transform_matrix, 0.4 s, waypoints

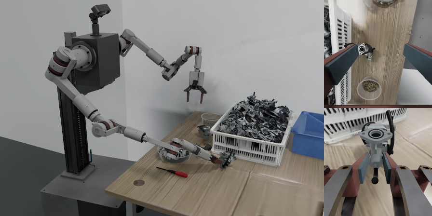R 841 -205 56, 53 63 -56, 76 -65 0, 26. L 632 132 243, -1 -20 -98, -100 3 1, 77. Base. Head 0 54. Camera 1039 -1707 892, -30 89 -34, 95 32 0
right matrix: 0.365 0.763 0.533 0.841 0.431 -0.646 0.630 -0.205 0.826 0.000 -0.564 0.056; gripper: 0.026
left matrix: -0.025 -1.000 -0.012 0.632 -0.979 0.027 -0.200 0.132 0.200 0.006 -0.980 0.243; gripper: 0.077
base: 0.000 0.000 0.000
head: 0.000 0.950

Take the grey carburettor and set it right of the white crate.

right matrix: 0.362 0.768 0.528 0.840 0.435 -0.641 0.633 -0.205 0.824 0.001 -0.566 0.053; gripper: 0.046
left gripper: 0.078
base: 0.000 0.000 0.001
head: 0.000 0.949
